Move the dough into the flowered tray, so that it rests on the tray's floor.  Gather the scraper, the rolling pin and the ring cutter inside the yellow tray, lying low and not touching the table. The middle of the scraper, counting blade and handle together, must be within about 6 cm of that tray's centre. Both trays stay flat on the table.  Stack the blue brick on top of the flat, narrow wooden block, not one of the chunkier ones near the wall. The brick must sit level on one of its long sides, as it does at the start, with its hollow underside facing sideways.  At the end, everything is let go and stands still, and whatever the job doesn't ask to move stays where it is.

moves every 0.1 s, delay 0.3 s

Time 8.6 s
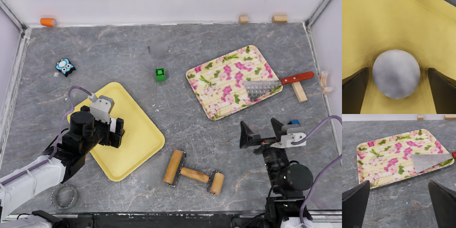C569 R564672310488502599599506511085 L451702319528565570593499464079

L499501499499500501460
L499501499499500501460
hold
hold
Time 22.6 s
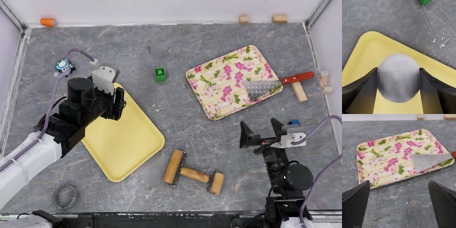C569 R564672310488502599599506511085 L460678333534560572591500458055

L533511504497502501490
L534510505497501501490
L542510507497503501490
L534512504497502501490
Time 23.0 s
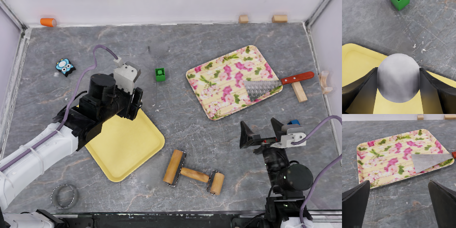C569 R564672310488502599599506511085 L472679333540563567586500449055

L535513503497502502490
L534513503497502502490
L543511507497503502490
L535512503497502501490
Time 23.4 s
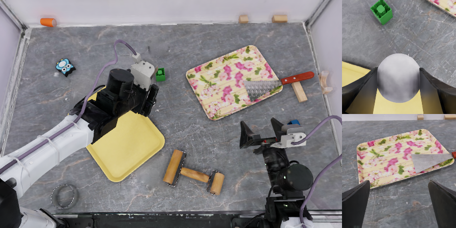C569 R564672310488502599599506511085 L484679335544562565583500444055

L535514502497502502490
L534515502496502502490
L543514505497503502490
L535514502497502502490
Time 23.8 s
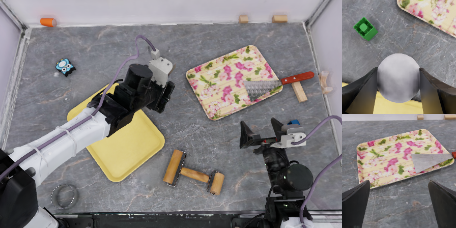C569 R564672310488502599599506511085 L496678337548562562579501439055

L534516500496502502490
L535516501496502503490
L543515505497503502490
L534517501497503502490
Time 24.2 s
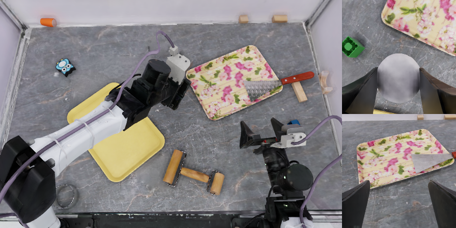C569 R564672310488502599599506511085 L506678340551562560576501435055

L534519498496503503490
L535519498495504504490
L544516503497505503490
L535518499497504503490
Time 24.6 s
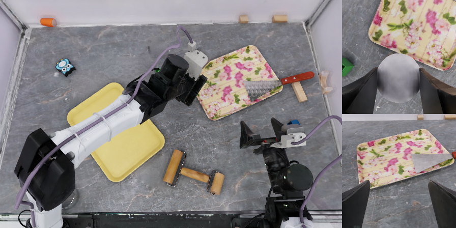C569 R564672310488502599599506511085 L518678342554562557572501431055

L534523495496505504490
L535525495495505505490
L540522500496506504490
L540532497496506504490
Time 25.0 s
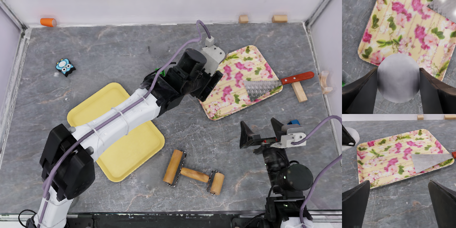C569 R564672310488502599599506511085 L530677345556561555570501428055

L533543492495505505490
L522543490495504506490
L512545490495502505490
L506541491496502504490
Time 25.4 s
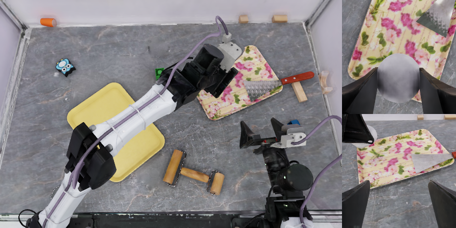C569 R564672310488502599599506511085 L541677348559560554567501426055

L505534493498501502490
L505535493498501502490
L505534494
L506528495
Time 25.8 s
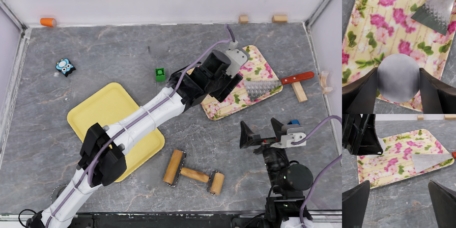C569 R564672310488502599599506511085 L545685347558564551565501424055

L506528495
L506530494
L505531493
L504531493498501502490
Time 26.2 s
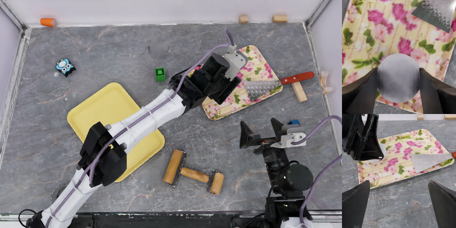C569 R564672310488502599599506511085 L544688347558564551565501424055

L505531494
L504532493498501502490
L504531493498501502490
L504531493498501502490
